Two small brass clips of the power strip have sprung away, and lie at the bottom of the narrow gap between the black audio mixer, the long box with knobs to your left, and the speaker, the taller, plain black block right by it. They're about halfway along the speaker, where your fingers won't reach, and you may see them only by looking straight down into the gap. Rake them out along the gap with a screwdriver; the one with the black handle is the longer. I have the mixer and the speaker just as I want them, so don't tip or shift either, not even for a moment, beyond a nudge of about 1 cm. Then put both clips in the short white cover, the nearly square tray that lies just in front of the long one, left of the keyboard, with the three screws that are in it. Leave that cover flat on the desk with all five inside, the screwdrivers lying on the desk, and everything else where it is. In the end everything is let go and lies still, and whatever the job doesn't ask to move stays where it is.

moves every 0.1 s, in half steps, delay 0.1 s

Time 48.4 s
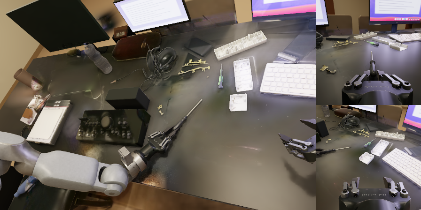C550 R531642314470564571592500539061e579545188 L445677348569529566569500428019e335583306

L495504506
L495504506
L495504506
L497502505
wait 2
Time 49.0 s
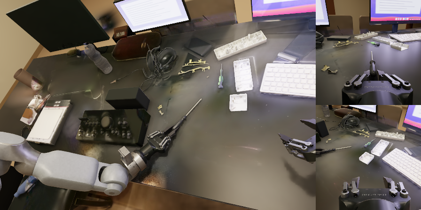C550 R531642314470564571592500539061e579545188 L445677349569529566569500428019e335584306

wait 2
L500500500500498500515
L500500500500498500515
L501500498500500500513
L501500498500502500505
hold
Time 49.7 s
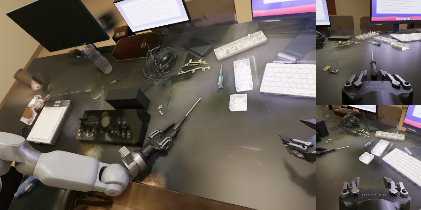C550 R531642314470564571592500539061e579545188 L445677349569529566569500428033e335584305

hold
hold
L495478497
L492458494
L494450493494490500500
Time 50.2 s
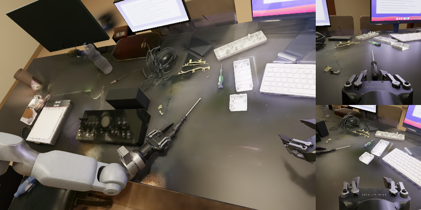C550 R531642314470564571592500539061e579545188 L443674350568529567570502429033e332582304

L495456497487484500500e466488470
L501466502481478499500e476500474
L496480509479472500500
L502484508479472500500
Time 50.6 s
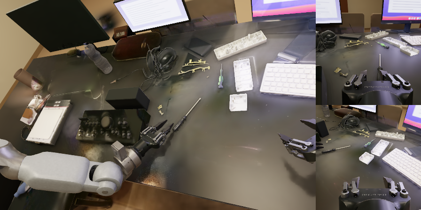C550 R531642314470564571592500539061e579545188 L439669352555539574581496442033e328579301

L500486508479472500500
L501482512479470500495
L501484512479470500495
L503482512479472500495e515514508
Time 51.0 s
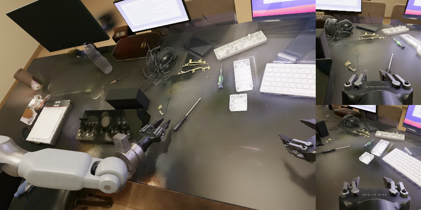C550 R531642314470564571592500539061e579545188 L436669355536552578593490464030e331581303

L500484513479472500500e517516508
L500490513479472500500
L500494513479472500500
L499494517481472499500
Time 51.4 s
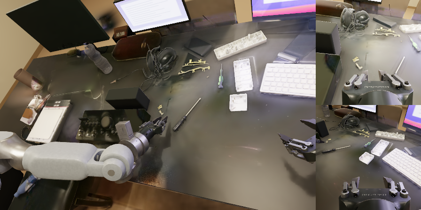C550 R531642314470564571592500539061e579545188 L434668358518565574598488486028e336583307

L495498520482470501500
L490504524480470504500
L491502526480470504500
L488504529482468503500
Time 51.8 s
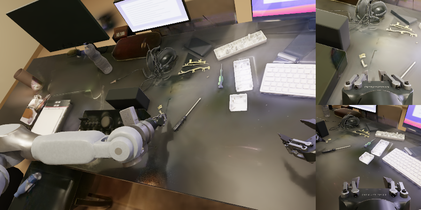C550 R531642314470564571592500539061e579545188 L432669360501576565599490510028e343585311

L489506528482468503500
L493504519490482501500
L495500520492484500500
L491506513486480502500
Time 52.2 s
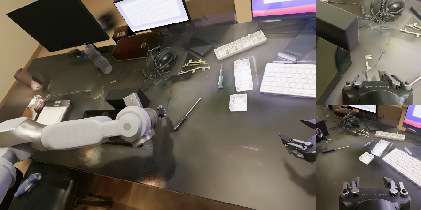C550 R531642314470564571592500539061e579545188 L430671363490582556596494526028e349586315

L495500520488480501500e530482525
L496500514494488502500e519474522
L495502512496490501500
L494506508492488500500
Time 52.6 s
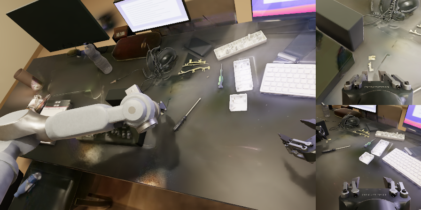C550 R531642314470564571592500539061e579545188 L429671365484586549593497536028e353583319

L494504514490484501500e523478520
L494502516490484501500e526468526
L496498516496490501500
L496500507
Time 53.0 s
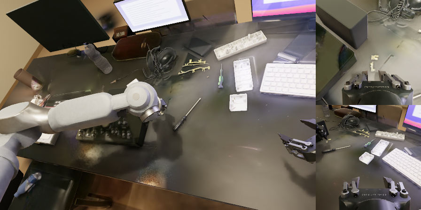C550 R531642314470564571592500539061e579545188 L428672367479588542589500545028e356581321

hold
hold
hold
L501506502500498500500
L499510502500496500500
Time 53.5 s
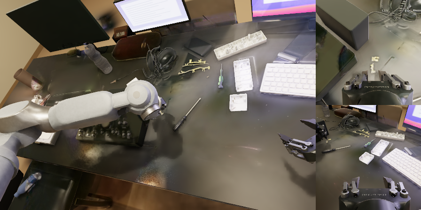C550 R531642314470564571592500539061e579545188 L428672367479588542589500546028e357579322

L497514503500494500500e514482513
L496514501500492500500e517476516
L498508507501494502500
L498510507501494502500
